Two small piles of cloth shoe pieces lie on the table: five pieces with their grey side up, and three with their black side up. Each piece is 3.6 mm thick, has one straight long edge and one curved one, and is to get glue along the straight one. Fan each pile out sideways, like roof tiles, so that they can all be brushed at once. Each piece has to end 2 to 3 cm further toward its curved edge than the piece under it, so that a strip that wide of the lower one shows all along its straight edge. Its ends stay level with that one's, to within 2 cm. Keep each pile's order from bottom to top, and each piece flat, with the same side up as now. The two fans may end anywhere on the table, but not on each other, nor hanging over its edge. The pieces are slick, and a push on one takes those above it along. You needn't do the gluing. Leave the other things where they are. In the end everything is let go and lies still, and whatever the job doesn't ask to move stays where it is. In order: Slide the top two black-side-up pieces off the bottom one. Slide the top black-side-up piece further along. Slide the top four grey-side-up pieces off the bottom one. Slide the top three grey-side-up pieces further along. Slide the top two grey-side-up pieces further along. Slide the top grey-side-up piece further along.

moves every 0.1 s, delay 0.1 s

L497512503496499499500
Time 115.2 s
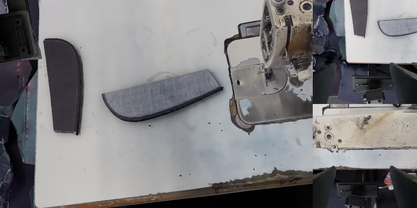C567 R551608324496587549600501507087 L433610312494589546600501510087

L494524505493499498500
L491536509491498497500
L489540512492499498500
L488538511493498499500
L488537510494498499500
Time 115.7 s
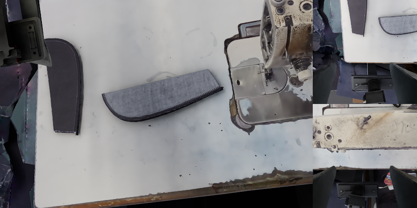C567 R551608324496587549600501507087 L431623315497594535599499510087

L488537510494498499500
L488537510493498499500
L488538510493498499500
L487539511493498499500
L487538510493498499500
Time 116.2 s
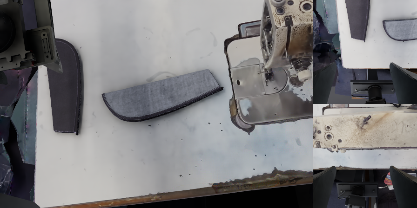C567 R551608324496587549600501507087 L428639320500597526599497512087

L488538511493498499500
L489539512493498499500
L489537512493498499500
L490539513493497499500
L490539514493497499500
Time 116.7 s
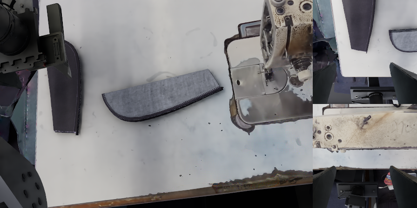C567 R551608324496587549600501507087 L426656325502599516599496513087

L491538514493497500500
L493535515493497500500
L495528517495497500500
L495521520498498501500
L494513522501498502500
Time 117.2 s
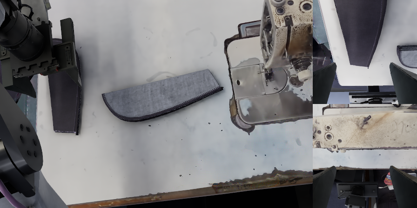C567 R551608324496587549600501507087 L425672327505600502598495517087

L494508522502499502500
L496503519502499502500
L497503518501499502500
L498502517
L498503517500499502500
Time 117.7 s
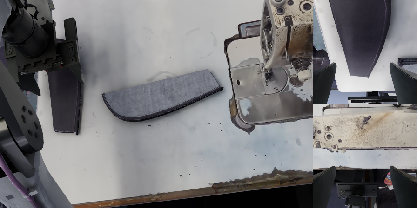C567 R551608324496587549600501507087 L424676331505600500598495518087

L499503515499499501500
L498503515499499501500
L499503514499499501500
L498501513
L498499512
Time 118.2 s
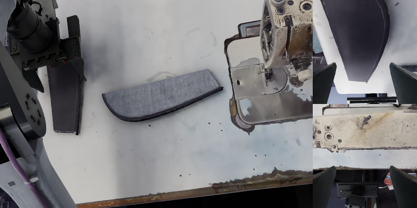C567 R551608324496587549600501507087 L424679333506600497598495519087

L498497510
L498496510
L498496510
L498496509
L499497507
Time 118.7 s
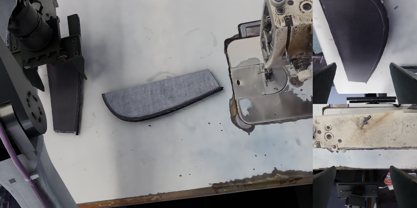C567 R551608324496587549600501507087 L424678334506600497598495519087

L499499504
L499500502
hold
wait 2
L499505503
L497508505500499500500
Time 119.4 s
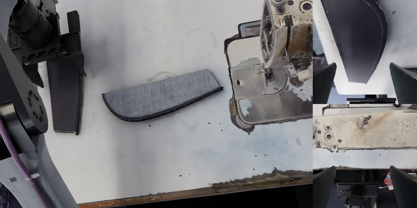C567 R551608324496587549600501507087 L424679336505600497598496519087

L497511506
L497507505
L497505505
L497505506
L496507507
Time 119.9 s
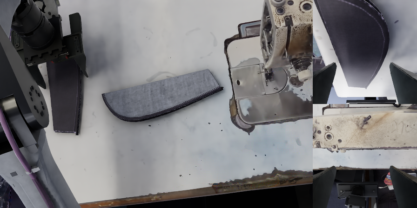C567 R551608324496587549600501507087 L424682337505600496598496520087

L497506505
L497505505
L497505505
L498505504
L499504503
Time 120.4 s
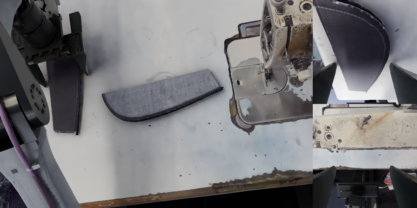C567 R551608324496587549600501507087 L423683338504600497598496520087

L499504502
L499504502
L499504502
L499504502
L499504502
L499504502
L500504501
L500504500
L500504500
L500501501499500501500
L499499501499500502500
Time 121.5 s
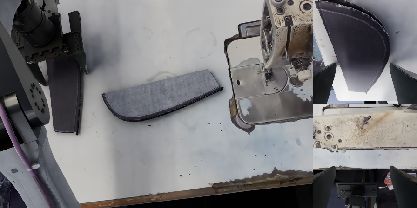C567 R551608324496587549600501507087 L423683339504600498598497521087

L500499501499500502475
L501499500499500501475
L502498500499500501486
L503498500500500500495
L503498499500500500495
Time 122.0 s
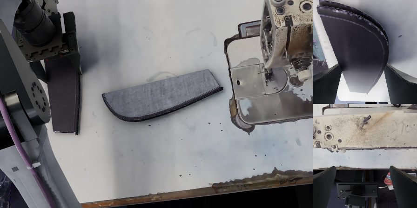C567 R551608324496587549600501507087 L422683339501600497598499520068

L503498499500500499495
L500498498500502499505
L497498498500504499500
L493498497500505500500
L490498496500507500500
L491498497500506500500
L493498497500505500500
L494498498
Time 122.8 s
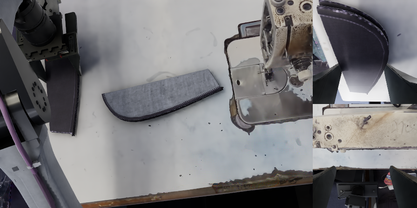C567 R551608324496587549600501507087 L422683339501600497599499515068

L495498498
L495498498
L495498498
L495498498500501500514
L496498498500500500509
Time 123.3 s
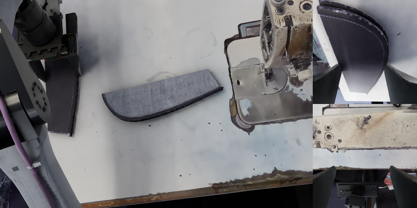C567 R551608324496587549600501507087 L421683339501600497599499513071

L496499498500499500505
L498499499
hold
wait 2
L502498503
L503497506500500502500
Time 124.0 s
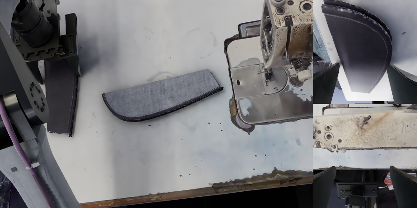C567 R551608324496587549600501507087 L420683339501600497599499513077

L503498507
L502500507499499503500
L502502506498499503500
L502503505499499503500
L503502504
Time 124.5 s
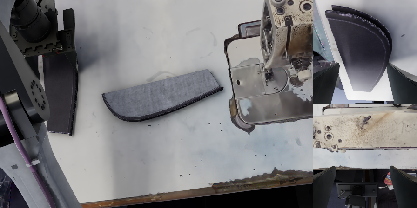C567 R551608324496587549600501507087 L419682341500600497599501514077

L504502503
L504502503
L504501503
L504502503
L504501503
L502501502
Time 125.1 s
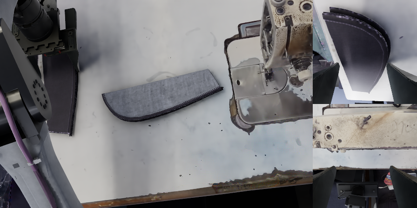C567 R551608324496587549600501507087 L420682341499600496599502514077

hold
hold
hold
L501501500
L502501501
L502501500499500499485
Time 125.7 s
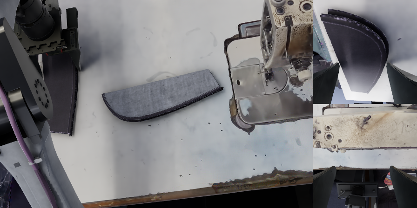C567 R551608324496587549600501507087 L420682342498600497599502514077

L502501499499501499485
L502501499499501499492
L502501498499501499495
L502501498499501499495
L502501498499501499495
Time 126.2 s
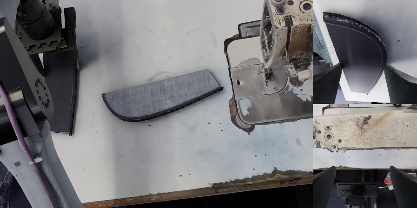C567 R551608324496587549600501507087 L420682342498600497599502514068

L504499498499501499505
L505496499
L509496502500501501500
L510496504500501502500
L510496504
L505496503501500502500
L503497502501500503500
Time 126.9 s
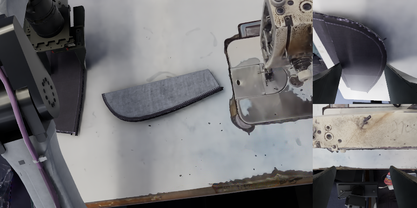C567 R551608324496587549600501507087 L425682342497600496599503511068

L503497501500500503500
L505498501500500504500
L504498501500500503500
L503498500500499503500
L500498499
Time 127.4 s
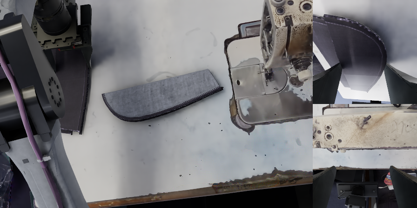C567 R551608324496587549600501507087 L427682343495600495599506509068

L498498499
L498498499
L498498499
L498498499500499501514
L499498499
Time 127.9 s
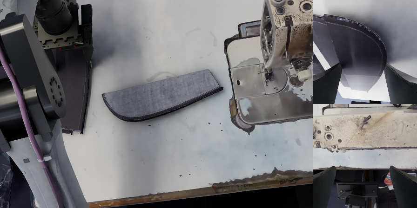C567 R551608324496587549600501507087 L427682343494600495599507510071

L499498499500500501496
L499498499500500501490
L500499499500500500495
hold
hold
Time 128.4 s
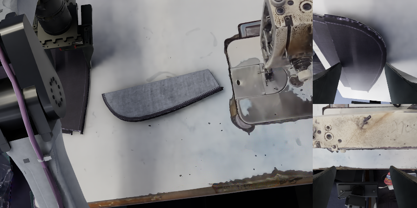C567 R551608324496587549600501507087 L427682343493600495599508510070

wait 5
L500501500
L500503500
L500503500
L500503499
L500503499500500500492
L501502500500500500492
L500501500501500500494
L500502500501500500495
L500502500500500500495
L498500501500498500505
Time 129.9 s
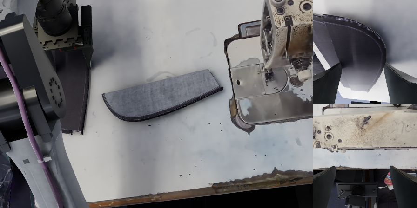C567 R551608324496587549600501507087 L427682343493600495599508510068

L496497501500497500500
L495497502501496500500
L494496503501495500500
L495496503501496500500
L496496504501496500500
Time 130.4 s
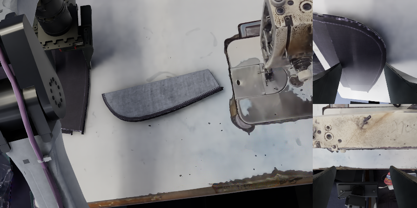C567 R551608324496587549600501507087 L427682343493600495599508513068

L496496504
L495496504
L495496504
L495496504
L495498504501499500514
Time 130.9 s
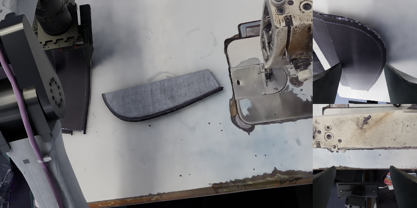C567 R551608324496587549600501507087 L427681343493600495599508514068

L496500502
L498502500499500499496
L500504499499500499490
L501504500499500499495
L501504500
